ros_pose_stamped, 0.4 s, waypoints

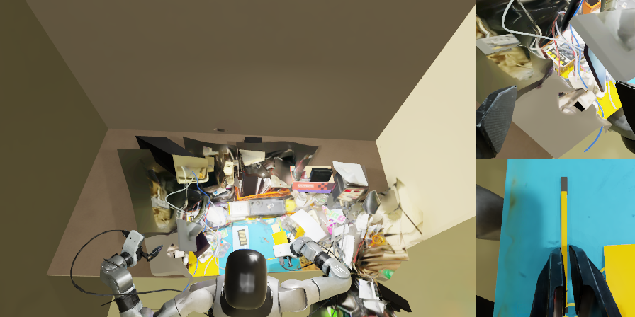R 189 -147 12, -11 45 -88, 98 22 -1, 5. L 157 355 258, 70 -40 -59, -45 -89 6, 82. Camera -93 21 1229, 55 3 -84, 6 -100 0
right_pose: {position: {x: 0.1893, y: -0.1471, z: 0.0121}, orientation: {x: -0.607, y: -0.758, z: -0.147, w: 0.190}}
right_gripper: {position: 0.0048}
left_pose: {position: {x: 0.1574, y: 0.3554, z: 0.2581}, orientation: {x: 0.871, y: -0.194, z: 0.432, w: 0.133}}
left_gripper: {position: 0.0822}

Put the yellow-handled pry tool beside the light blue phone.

right_pose: {position: {x: 0.1873, y: -0.1479, z: 0.0307}, orientation: {x: -0.609, y: -0.757, z: -0.144, w: 0.190}}
right_gripper: {position: 0.0000}
left_pose: {position: {x: 0.1575, y: 0.3553, z: 0.2582}, orientation: {x: 0.871, y: -0.195, z: 0.432, w: 0.133}}
